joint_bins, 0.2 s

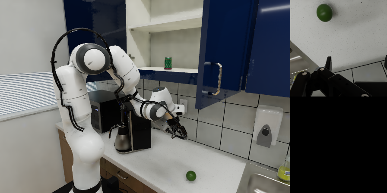R joints -13 -7 -6 -150 -9 171 10, 515 -167 278, 43 -15 -89, 38 92 2, 88. Camera -295 -578 742, 74 63 -24, 64 -76 0

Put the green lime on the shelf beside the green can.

120 157 131 133 142 147 114 254
